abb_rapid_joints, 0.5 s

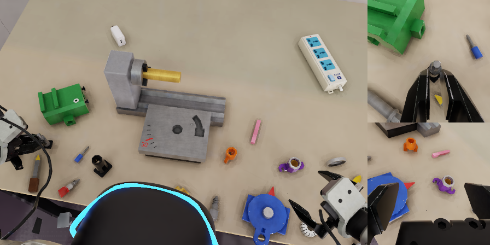R joints 3 -57 -21 -4 22 12 69, 270 -232 112, 54 63 -55, 82 -54 19, 82. L joints -5 62 18 32 -17 12 -72, 231 373 48, 59 -36 -72, -52 -85 0, 13. Camera 46 -38 710, 44 13 -89, 28 -96 0
T_ROB_R: MoveAbsJ [2.8,-56.7,-20.9,-4.5,22.2,12.1,69.0], vmax, fine, tool0;
T_ROB_R: g_MoveTo 81.8;
T_ROB_L: MoveAbsJ [-5.3,62.2,18.3,32.0,-17.2,12.0,-71.9], vmax, fine, tool0;
T_ROB_L: g_MoveTo 13.5;

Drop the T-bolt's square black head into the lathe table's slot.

T_ROB_L: MoveAbsJ [-5.1,63.5,19.6,30.9,-18.3,13.0,-72.9], vmax, fine, tool0;
T_ROB_L: g_MoveTo 0.0;
